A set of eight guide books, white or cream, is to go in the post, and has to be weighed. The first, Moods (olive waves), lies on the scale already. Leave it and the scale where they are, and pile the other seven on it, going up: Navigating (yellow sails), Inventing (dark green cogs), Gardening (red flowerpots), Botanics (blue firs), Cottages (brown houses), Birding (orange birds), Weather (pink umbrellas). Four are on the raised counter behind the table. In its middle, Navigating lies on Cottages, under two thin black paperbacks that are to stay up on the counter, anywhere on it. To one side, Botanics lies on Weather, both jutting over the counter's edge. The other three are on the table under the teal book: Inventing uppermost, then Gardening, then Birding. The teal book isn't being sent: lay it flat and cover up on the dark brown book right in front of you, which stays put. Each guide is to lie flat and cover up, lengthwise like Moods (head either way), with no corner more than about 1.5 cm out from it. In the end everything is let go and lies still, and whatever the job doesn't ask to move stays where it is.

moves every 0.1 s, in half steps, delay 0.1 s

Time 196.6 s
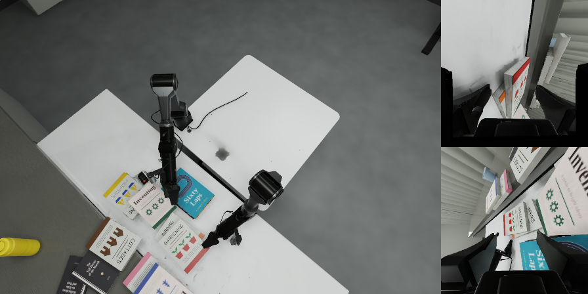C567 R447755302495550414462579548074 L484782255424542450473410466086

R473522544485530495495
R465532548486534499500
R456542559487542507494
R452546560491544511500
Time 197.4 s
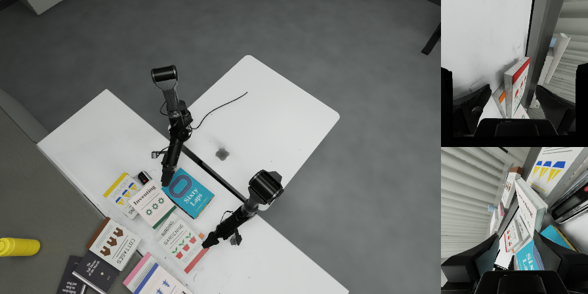C567 R438759318462536414480587545067 L484782255424542450473410466086

R480552510513516520500
R484550504515512519500
R487550498516508520500
R489550497516508520500
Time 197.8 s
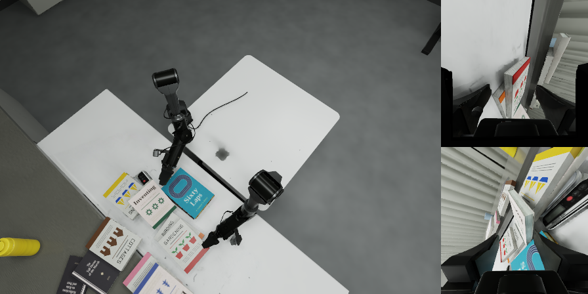C567 R435763320452536420481585549067 L484782255424542450473410466086

R492546494515506519500
R495540491512506516500
R495536491512506516500
R493536493513506518500
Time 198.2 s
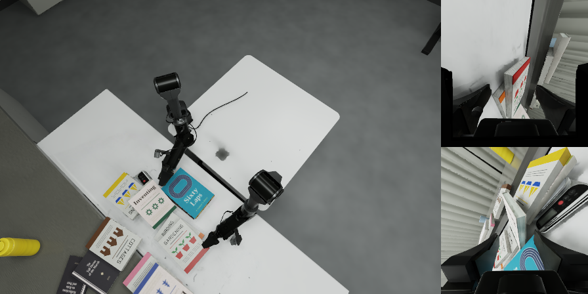C567 R434766320447536424480582553067 L484782255424542450473410466086

R495536494513504518500
R496532493511502515500
R500526492509498513500
R502522490509498510500
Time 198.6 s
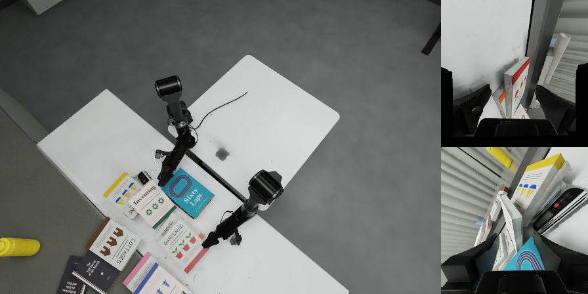C567 R433768321443536426479581555067 L484782255424542450473410466086

R503522492509498510500
R503522492509496510500
R503524492509496510500
R503518492508496509500
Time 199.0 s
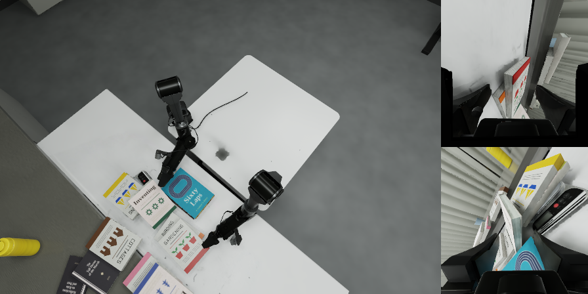C567 R433770321443537427478579557067 L484782255424542450473410466086

R502510493504498507500
R502504496
hold
hold
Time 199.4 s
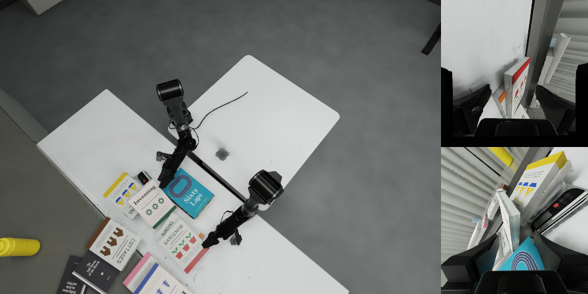C567 R433771320442536427475577558067 L484782255424542450473410466086

hold
hold
R491498490497500503500
R483498478496502504500
R477496469493502507500
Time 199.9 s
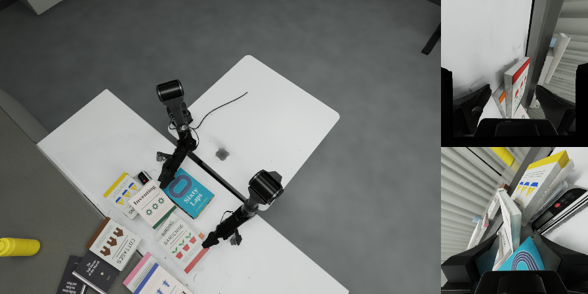C567 R433771318442535426473577558067 L484782255424542450473410466086

R470496468493504507500
R469494469491504508500
R469492469491506508500
R477494481494504505486
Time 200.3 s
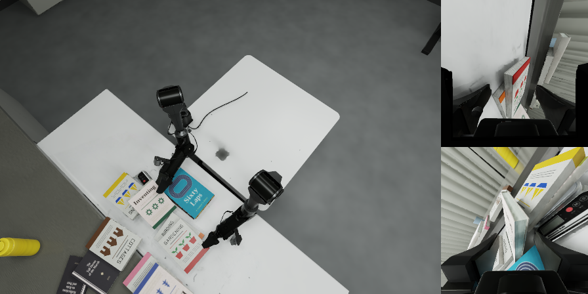C567 R429771313440530426469577556067 L484782255424542450473410466086

R486494494496504501486
R491496502496504498482
R493496507496504498488
R494494505496504498475
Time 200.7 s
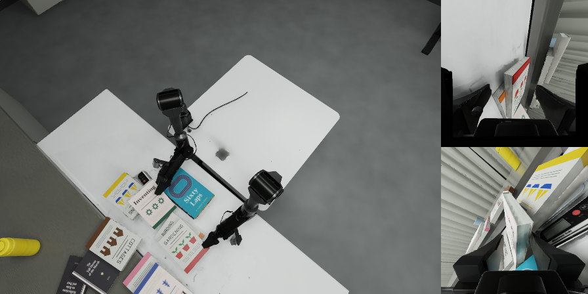C567 R428771311439528426469577555043 L484782255424542450473410466086

R498492504499502499481
R503484500499502499475
R504476496499504499482
R506470492497504497474
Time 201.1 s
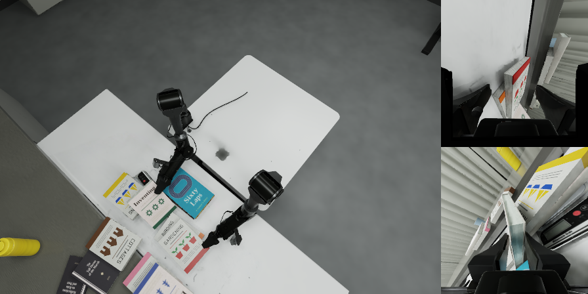C567 R428771311439528426467576556026 L484782255424542450473410466086

R507466490495504494474
R505466490493504493475
R503464492490504493490
R502468493489504491490
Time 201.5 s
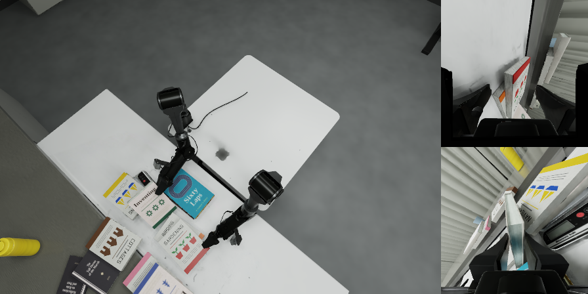C567 R429769310439529427465573558025 L484782255424542450473410466086

R499470496489504491490
R499472496486504491490
R499472496486504491490
R499472496486504491490
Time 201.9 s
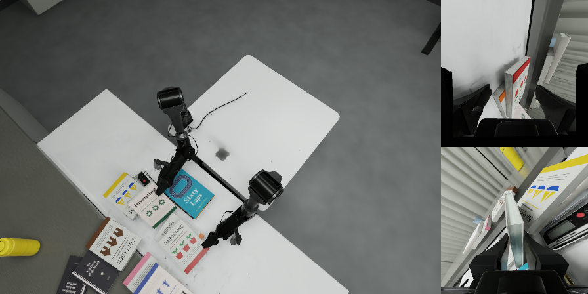C567 R429769310439529427465573559025 L484782255424542450473410466086

R499472496486504491490
R499474496488504492490
R499476496489504494490
R496488501496502498478
R494500505503500506479
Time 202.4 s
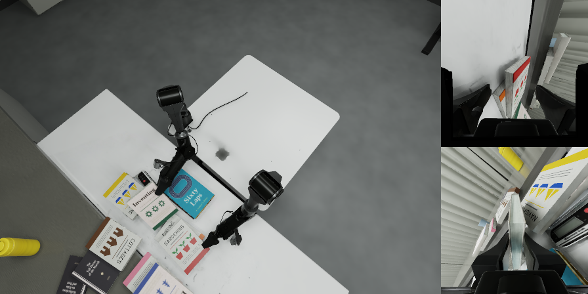C567 R430766309439528426472579554021 L484782255424542450473410466086

R497500503503498506479
R497500503503498506479
R497500503503498506490
hold
hold
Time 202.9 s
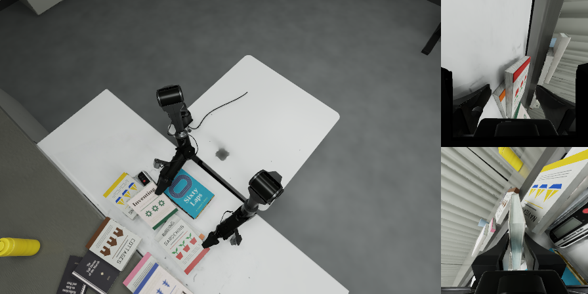C567 R430766309439528426470578554021 L484782255424542450473410466086

hold
hold
hold
R496480501
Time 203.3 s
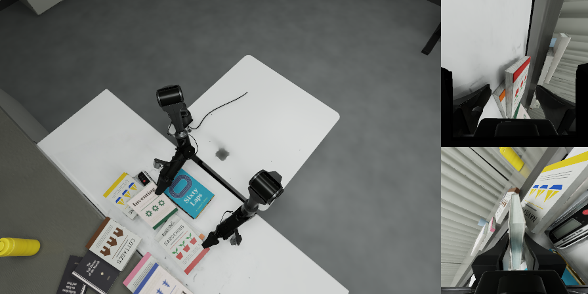C567 R430766309439528426469578554021 L484782255424542450473410466086

R494462503
R487440504496500493490
R486428502492498486490
R476432506486496473490
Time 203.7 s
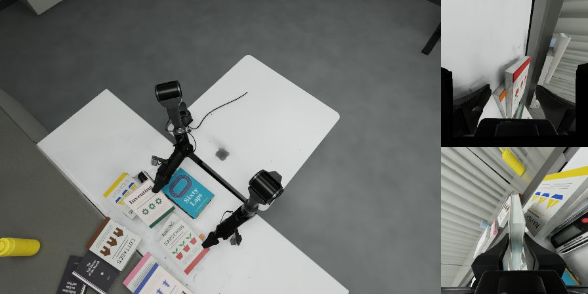C567 R427758311438527426471579553021 L484782255424542450473410466086

R470438511480492467490
R461450517478488461490
R462462521475486461490
R457480518475486466490
